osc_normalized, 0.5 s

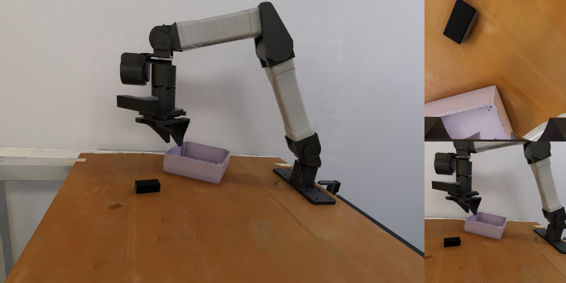R 347 -111 79, -7 2 -100, 66 -74 -6, 40. Camera 449 517 271, -30 -91 -28, -95 27 14

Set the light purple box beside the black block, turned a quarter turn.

[-0.075, -0.168, -0.016, 0.005, -0.004, 0.222, -0.07]
